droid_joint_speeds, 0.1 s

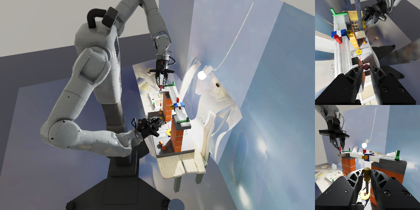R joints -132 -31 74 -107 35 -42 11, 280 -163 253, 71 70 -3, 70 -71 -1, 16. L joints -42 -49 67 -124 -70 8 -23, 288 71 306, -5 -51 -86, -100 8 1, 14. Camera 272 -894 1058, -1 73 -69, 100 1 0

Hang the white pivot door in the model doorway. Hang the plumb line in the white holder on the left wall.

[0.00, 0.00, 0.00, 0.00, 0.00, 0.00, 0.00, 1.00, 0.00, 0.00, 0.00, 0.01, 0.00, -0.02, -0.02, 0.64]
